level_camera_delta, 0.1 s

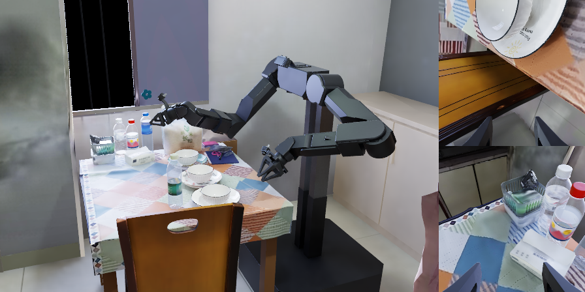R -305 548 1844, -89 40 21, 23 -1 97, 50. L 166 659 1460, -73 63 -28, 50 76 41, 33. Camera 796, 0 34 94, 100 0 0

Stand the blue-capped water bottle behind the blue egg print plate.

R488493554500530500499 L500499502500500500501
